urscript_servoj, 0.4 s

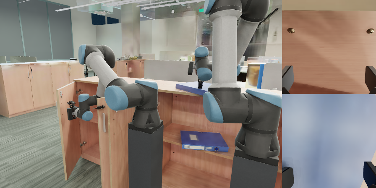R joints -153 -76 126 -183 -102 -78, 488 95 471, 68 12 -72, 71 13 69, 85. L joints -112 -27 88 -61 -282 90, 131 1071 219, 17 99 0, 0 0 100, 85. Camera -803 -215 678, 83 51 -22, 53 -85 0
servoj([-2.6705, -1.3225, 2.2011, -3.1920, -1.7755, -1.3533]) # right
rq_move(0) # right
servoj([-1.9579, -0.4699, 1.5320, -1.0628, -4.9225, 1.5700]) # left
rq_move(1) # left

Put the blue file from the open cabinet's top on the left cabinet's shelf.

servoj([-2.6528, -1.3462, 2.2240, -3.1923, -1.7868, -1.3410]) # right
rq_move(0) # left
